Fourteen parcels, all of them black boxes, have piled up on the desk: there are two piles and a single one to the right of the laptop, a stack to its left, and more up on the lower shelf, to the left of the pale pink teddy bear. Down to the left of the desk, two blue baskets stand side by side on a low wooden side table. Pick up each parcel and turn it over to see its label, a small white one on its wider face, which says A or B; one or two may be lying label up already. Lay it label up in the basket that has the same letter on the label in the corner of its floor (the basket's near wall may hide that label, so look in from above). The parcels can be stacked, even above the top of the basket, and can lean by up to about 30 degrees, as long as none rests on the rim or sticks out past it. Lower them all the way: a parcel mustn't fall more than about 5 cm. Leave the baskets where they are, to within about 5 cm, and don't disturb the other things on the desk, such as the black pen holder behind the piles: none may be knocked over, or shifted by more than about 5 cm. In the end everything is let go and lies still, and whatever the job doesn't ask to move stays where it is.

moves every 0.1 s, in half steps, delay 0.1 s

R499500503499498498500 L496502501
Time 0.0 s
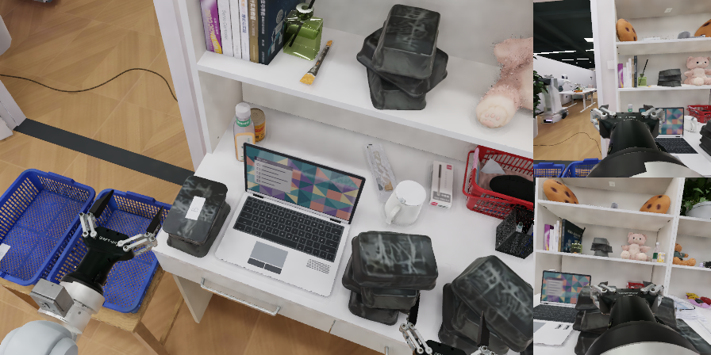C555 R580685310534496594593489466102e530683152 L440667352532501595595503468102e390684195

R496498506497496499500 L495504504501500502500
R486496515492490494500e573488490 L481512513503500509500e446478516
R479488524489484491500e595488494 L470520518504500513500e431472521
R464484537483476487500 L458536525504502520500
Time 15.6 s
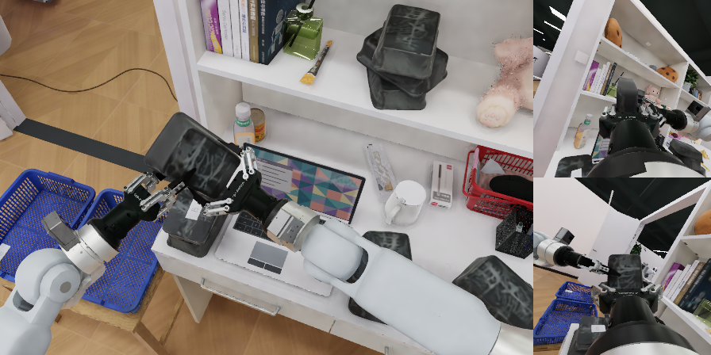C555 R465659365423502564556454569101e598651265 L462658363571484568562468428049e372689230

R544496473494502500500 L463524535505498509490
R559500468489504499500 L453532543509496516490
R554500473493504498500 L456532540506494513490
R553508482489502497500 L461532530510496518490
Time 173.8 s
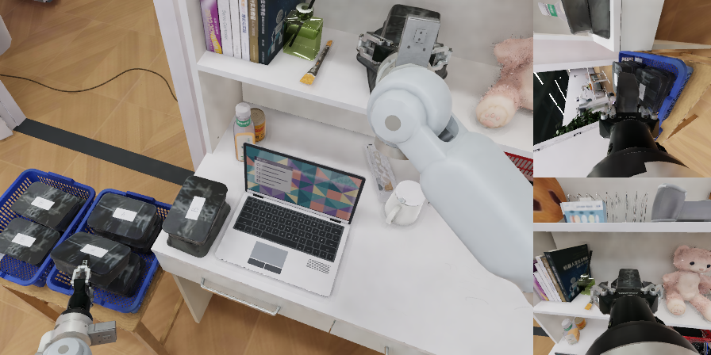C555 R558619405525534591596500473101e596627274 L385754355480542589489589456049e378684209

R509506516496506501500 L496516501501496504490
R507506515496506501500 L491512503500496506490
R506506511e498462501 L494512502
R507504508498504501500e501456497 L501512502e528514495
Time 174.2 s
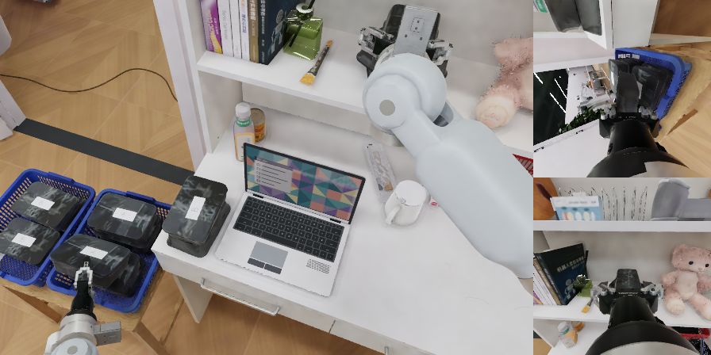C555 R559620408528536589595500470101e594623276 L383758355476541588487589455049e384689208

R515500508499506498500 L498510501501498502490e532516494
R510504505 L496506501
R503504503
hold
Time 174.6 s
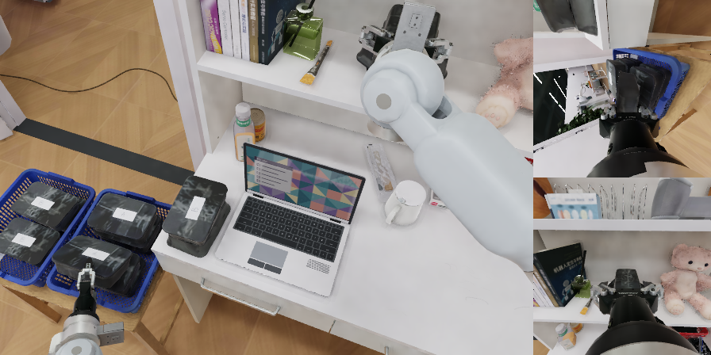C555 R561620409530537588595499468101e594618276 L384759355475541588487588455049e387691208

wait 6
R501502504 L501500502
R502502506 L501502504
R515516527 L506508519
R527530548e492488507 L509514533
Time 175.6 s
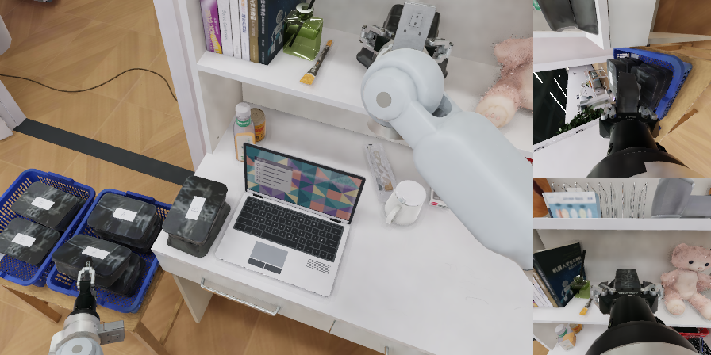C555 R561620411530536588595499468101e594618276 L384759357474540588487589455049e388691209

R527532537e495484504 L511512526
R528524533498502501500 L505510515
R525520542 L504508513e514512510
R527526535 L503504508499500503524e514508504
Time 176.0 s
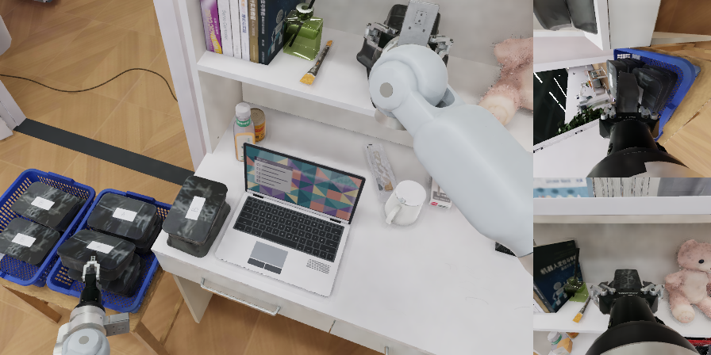C555 R565625419529537588595500469101e592616278 L385761361474540588487589455049e389694213

R520530523 L502502499498500501524
R509530514 L497494484500500500520
R504532507e500498500 L493486473500500500506
R503534503e503496497 L487478456
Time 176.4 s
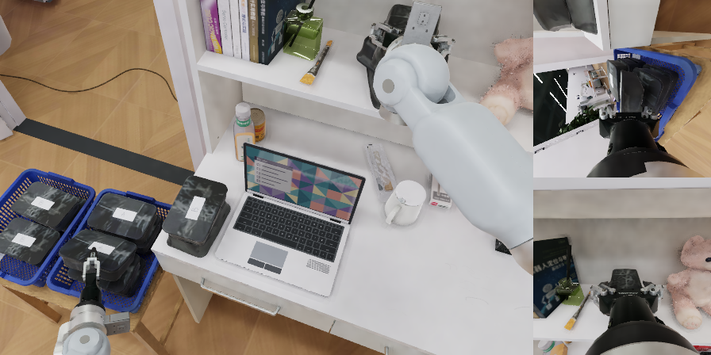C555 R568630424530537588595500468101e591617279 L385760360474540588486588455071e390694211

R505530503 L486470446
R504518501 L489464449500504494500
R504518501 L496460457500506487500
R504510499498500501460 L502456474502508480500
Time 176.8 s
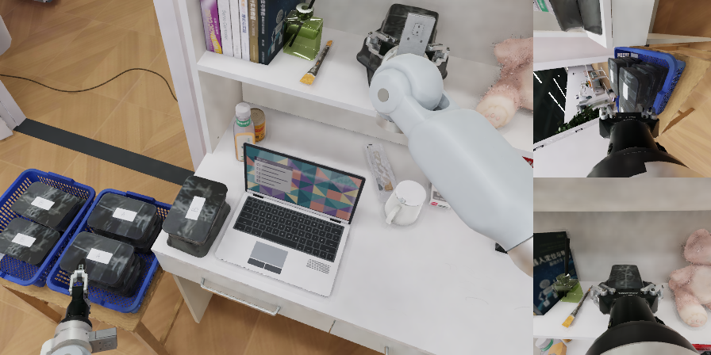C555 R568634425530537588595500468102e591617279 L382755350476542588488588455071e387687202

R504504499498500501460 L513454489503512476500
R503492495498500501460 L516452505503512476511e457460491
R501480491498500501460 L522456514503512476511e456468502
R495470466500500500460 L531454523503514476507
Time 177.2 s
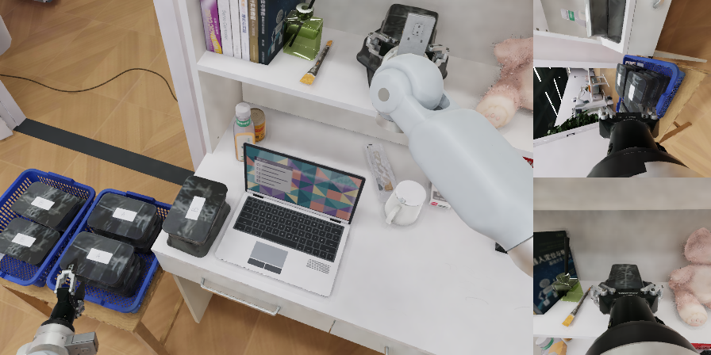C555 R568634424529538588595500468101e591617279 L384746348490544589502590456077e381679197

R487466443 L534456527501512477500
R484474451 L525464523501510483500
R479484450 L524468521501510485500
R479490437e528494470 L527466523501510483500
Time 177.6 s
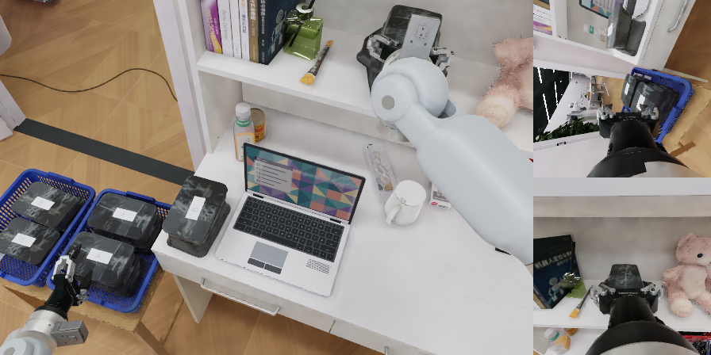C555 R566630415530538588595500468101e595616275 L390739353504544590513589456081e377677199

R477490430 L530462526502510480500
R477490430 L528462527502510480500
R477492430 L527464525500510481500
R477490430 L527462525500510481500
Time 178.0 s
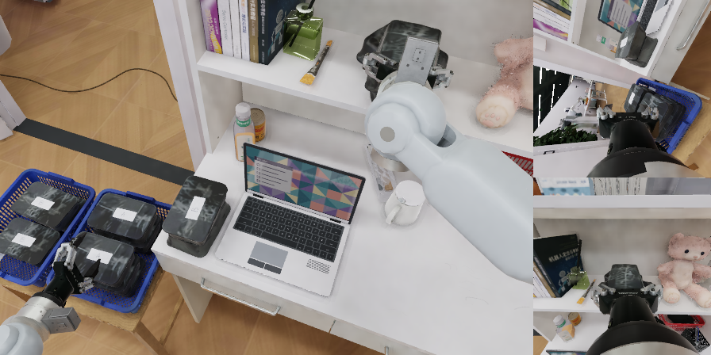C555 R562629401530538587595500468101e600615269 L395732358516542589523587456081e374677202

R477488430 L529462524502510480500
R477490430 L527464525502510480500
R477490432 L525468523500510481500
R475490430 L525466525502510480500
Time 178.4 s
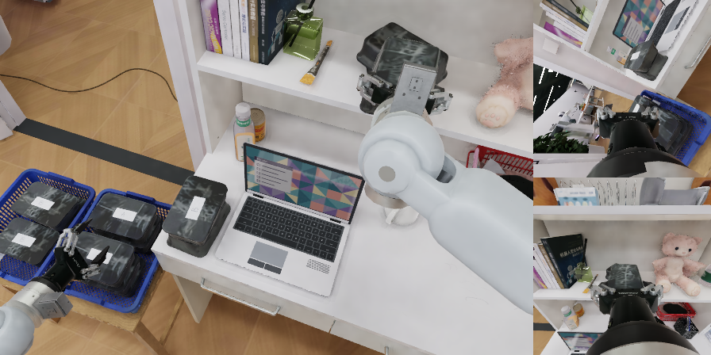C555 R558628387530538587595500468101e604615263 L401724363528538588533583454081e372678206

R473490431502496499490 L528464527502510480500
R473490437504494499490 L525468523501510483500
R464494455508488499490 L525466523501510483500
R451498472510480499490e517496469 L525468523500510481500
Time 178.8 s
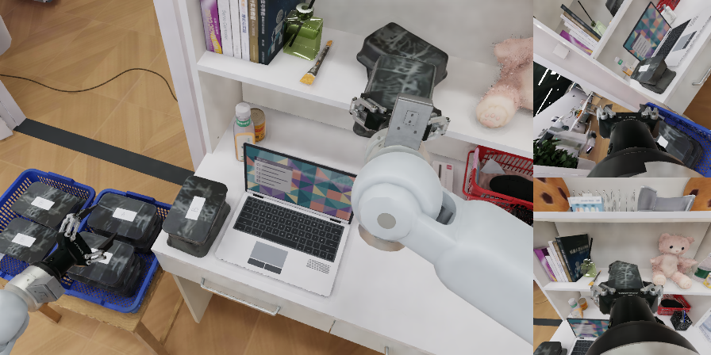C555 R552627375527536589596500471101e607615258 L407716368539532586541578453081e370680212

R441508486512472498490e518506466 L525466523502510480500
R437508496516468497490 L523468524502510480500
R437516500515466499490 L523470524500510481500
R437520500515466499490 L525470523501510483500
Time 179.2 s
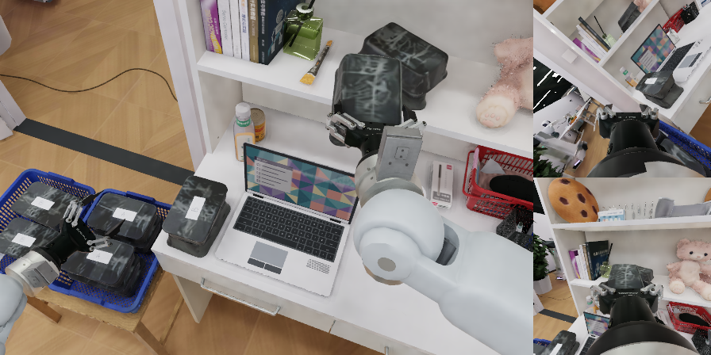C555 R539627373507526596600501492101e610617253 L412709373549524584550571450081e369682219

R439516501515468499490 L523474520500510481500
R437518502514466497490 L519478519500508481500
R438516504516466499490e506540485 L513482519500508481500
R443520506515468499490e501542491 L514484516500510481500
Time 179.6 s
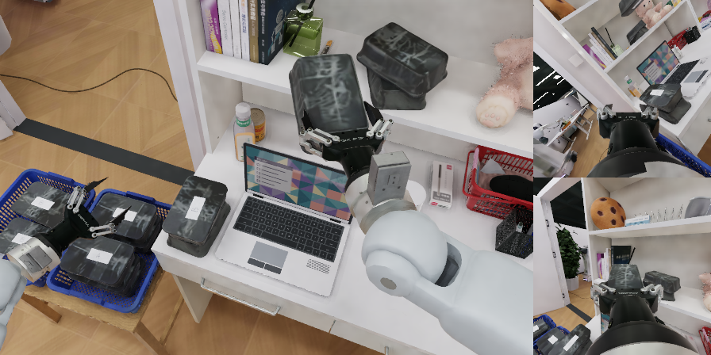C555 R523628373481513597598499520101e612622248 L416702377557516580556564448081e368684225

R443518506512468498490 L510486518500510481500
R444512508514468497490 L510486518499510479500
R442512511514468497490 L508486518498508482500
R440516510511466496490 L510486518498508482500
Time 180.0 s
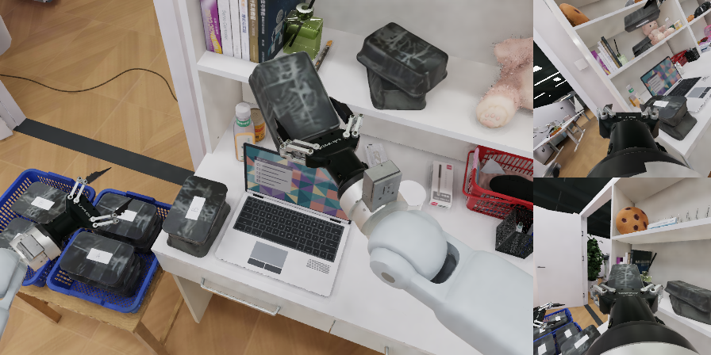C555 R509630374456503590590493544101e612628249 L418698381564506576562555444081e368686232

R441512511511466496490 L512482517500510481500
R443510513511468496490e482528534 L510486518500508481500
R441510513511468496490e475530540 L509486520500508481500
R441506513511468496490 L510486518500510481500
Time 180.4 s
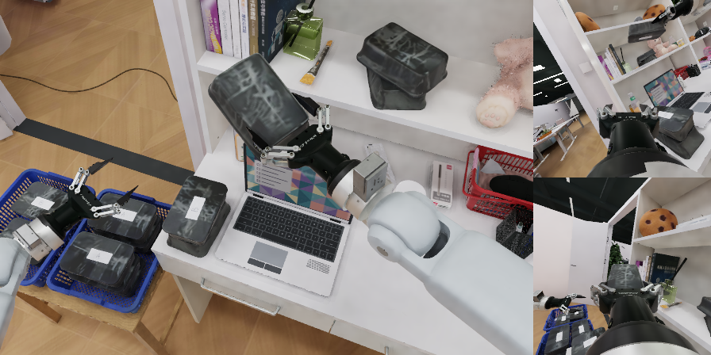C555 R495633375434497575574486565101e609631255 L421693385569496572566545440081e369688239

R439506514513466496490 L508484518500508481500
R440508516513466496490 L508484518500508481500
R442510517513468496490 L512484517500510481500
R448508515511472496490e453520556 L509488516498508482500
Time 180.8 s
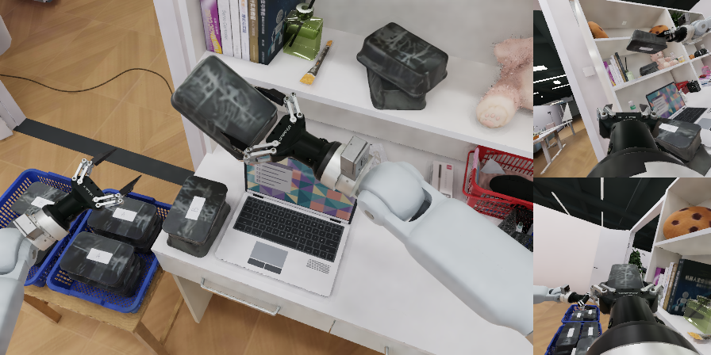C555 R481633376416493554554476581101e602634266 L423688388572485568568536436081e372690246

R467506515508482497490e465520539 L506494511498504488500
R475502515506486500490 L505498509499504492500
R475500508506484498490 L506496506501504491500
R475502508506486498490 L504494507501504491500
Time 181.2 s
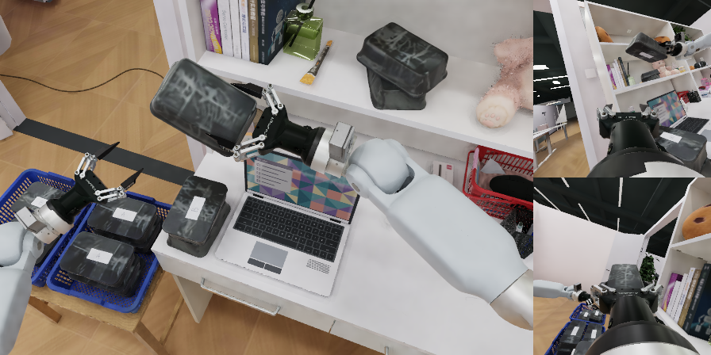C555 R472635377408493539540470587101e594636274 L424686391573479565568529433081e374691251

R482498508504490501490 L506498504499504492500
R485496507504492499490 L504498505
R487496506504494499490 L505500503499502496500e517512507
R487494506504494501490 L504498501501504496500e520512508
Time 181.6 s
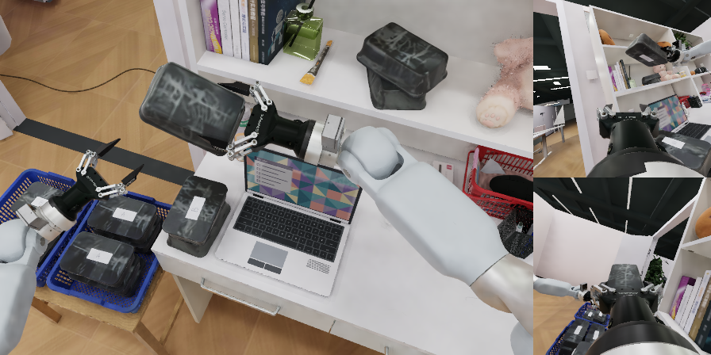C555 R468636378405493532532467589101e589637279 L425685392573475564568526432081e375692254

R487496504503492501490 L501496504500502494500
R487498504502494499490 L499496504
R491496505502496499490 L503498501501502496500
R496494501
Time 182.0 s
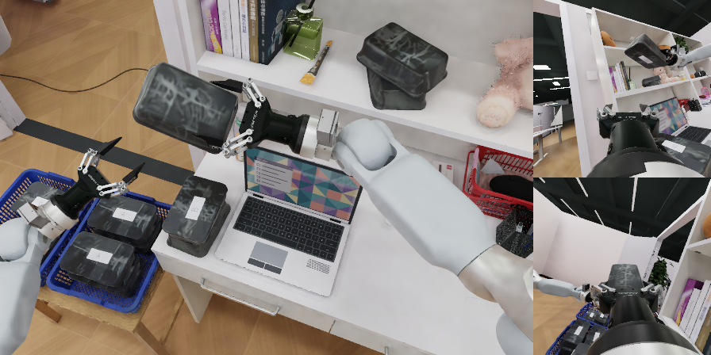C555 R465636378404493526527465590101e586637282 L425684393573472563568523431081e378694255

R501494504
R503494501 L504502499
R501494502 L504502499
R500494500
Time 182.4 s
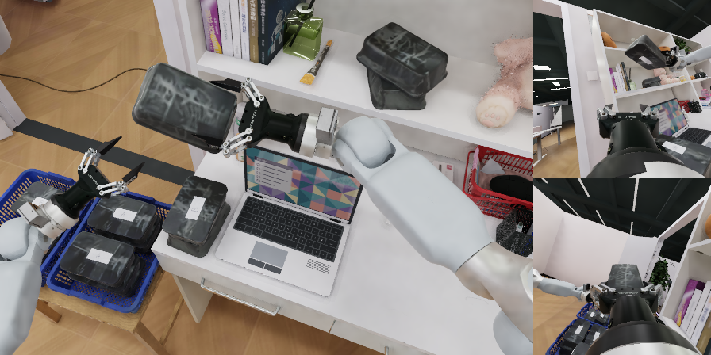C555 R465636378404493526527465590101e585637283 L425684393573472563568523431081e378694256

R500496500
hold
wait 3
L503496497497500499500
L504492494495500497500
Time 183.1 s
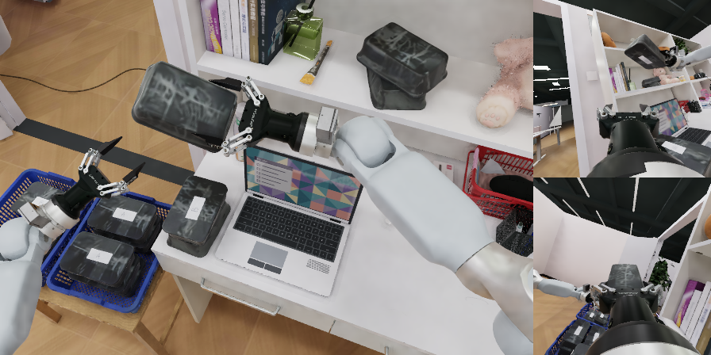C555 R465636378404493526527465590101e585637283 L425684393573472562568523431081e378694255

L516478484487500487500
L524462477480500479500
L538452468477504476500
L539444466475504477500
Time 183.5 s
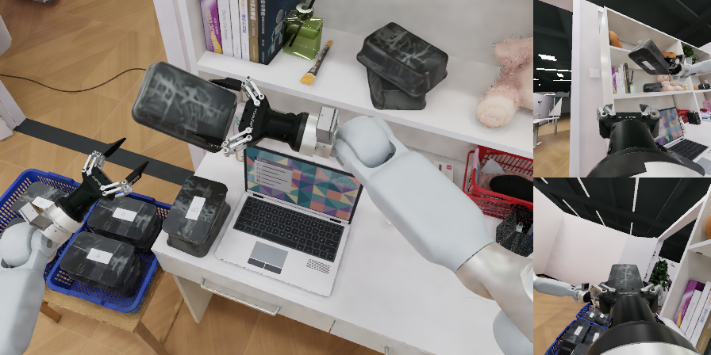C555 R465636378404493526527465590101e585637283 L429680390570472566570506429081e379695250

L541442465475504475500
L542442463475504475500
L542444463475502475500
L542442463477502474500
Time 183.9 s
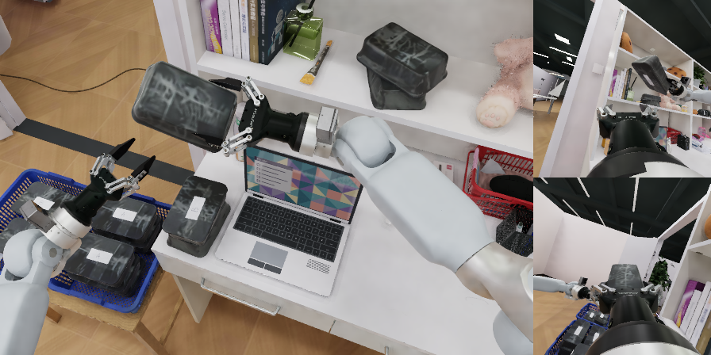C555 R465636378404493526527465590101e585637283 L437670384566473570567477429081e380696241

L542442463477504474500
L540442463475504475500
L540442463475502475500
L540442461475502475500
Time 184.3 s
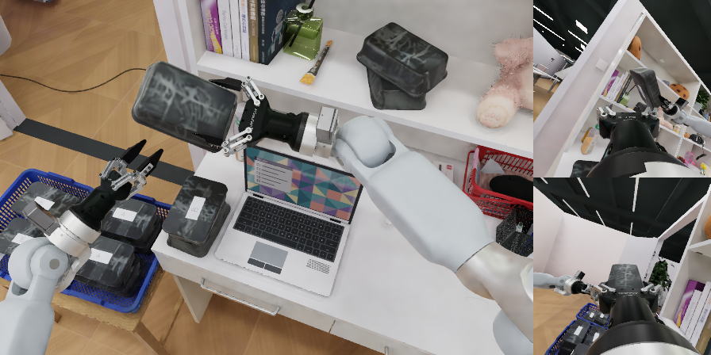C555 R465636378404493526527465590101e585637283 L445659377561475575558451436081e386698233

L540442461475504475500
L540442461477504474500
L541442465477502476500e499498490
L541442465477502476500e482492497
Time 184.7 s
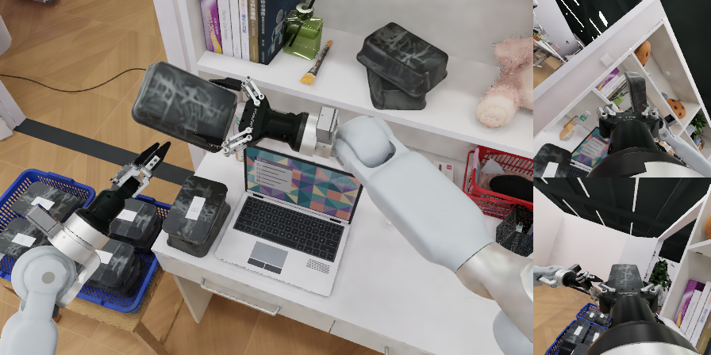C555 R465636378404493526527465590101e585637283 L452649371557478579545427448081e394701229

L546454480482504483500
L542462501487502487500
L535474516496502493500e477496550
L526484521e460488545
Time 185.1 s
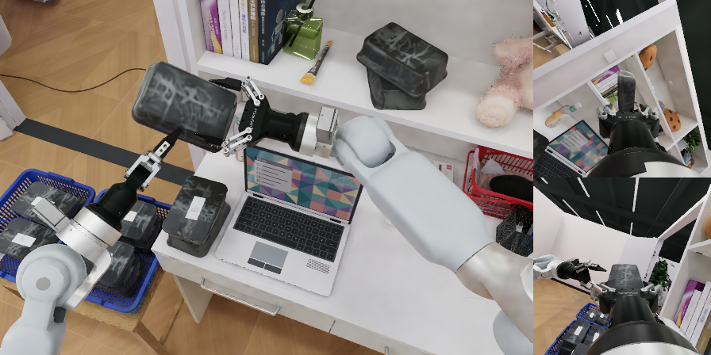C555 R465636378404493526527465590101e585637283 L460640369556481581534416457081e394702233

L518500523
L513498519
L509498516
L506500511
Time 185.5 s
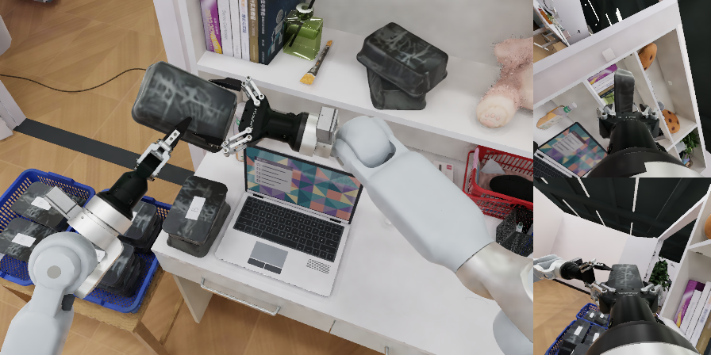C555 R465636378404493526527465590101e585637283 L464639373556481580533416457081e390701241

L505500509e484494516
L506500511e483492518
L508500512
L508500512
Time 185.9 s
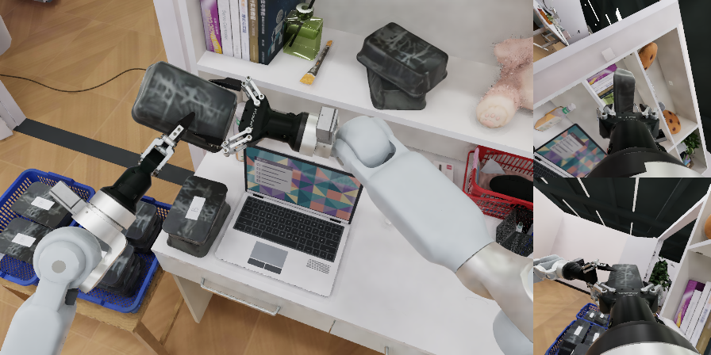C555 R465636378404493526527465590101e585637283 L465638375556481580533416457081e389701244

L504500507498500501460
L501502502499500503460
L500500500501500502460
L500500500501500502460
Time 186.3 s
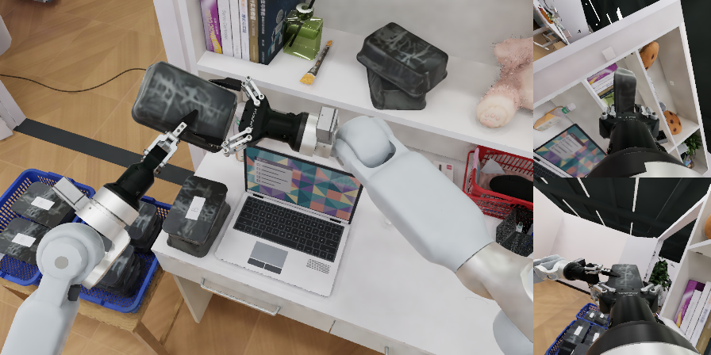C555 R465636378404493526527465590101e585637283 L466638376556481581533416457049e389701246

L500502500501500502460
L500500500501500502460
L500502500500500500460
hold
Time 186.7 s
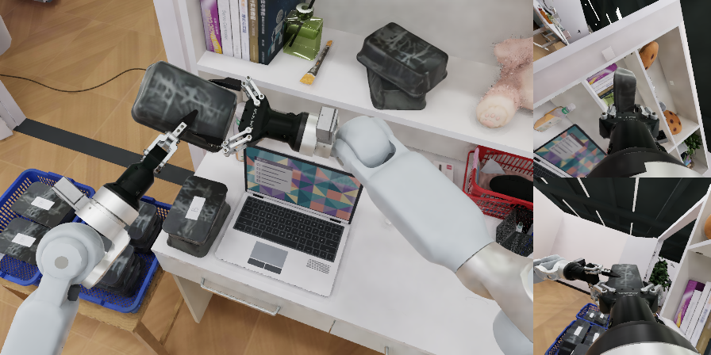C555 R465635378404492526527465590101e585637283 L466638376556481581534416457046e389701246

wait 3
R502498499500500500514
R501496497 L498502501
R509480491 L494514506
R516466486500502500500 L489524512
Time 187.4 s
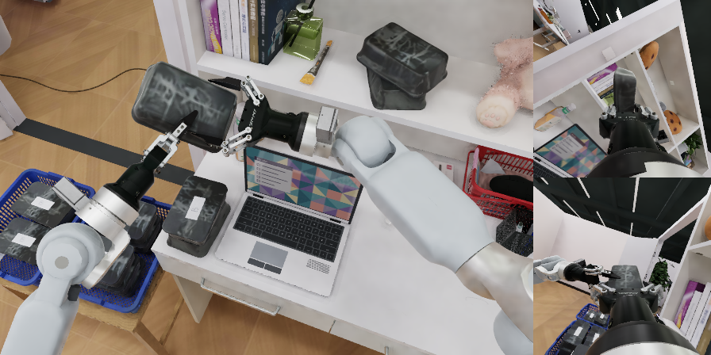C555 R465634378404492526527465590102e586636282 L466639376556481580533416457046e389701245

R528460495503510495500 L473540520504498505490
R530460503503516489500 L460550524508498510490
R530464503503516489500 L458550527506498511490
R527472512504518488500 L453546522511496513490
